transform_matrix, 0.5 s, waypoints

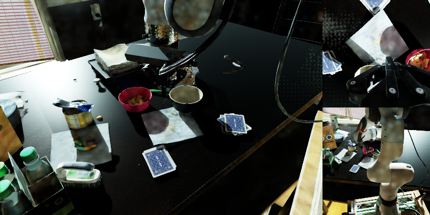R 520 66 120, 2 -1 -100, 97 25 1, 0. Camera 204 509 480, 48 -64 -61, -81 -58 -3
matrix: -0.246 0.969 0.018 0.520 0.969 0.246 -0.012 0.066 -0.016 0.014 -1.000 0.120; gripper: 0.000

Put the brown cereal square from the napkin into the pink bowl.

matrix: 0.034 0.999 0.006 0.508 0.999 -0.034 -0.006 0.091 -0.006 0.006 -1.000 0.050; gripper: 0.034
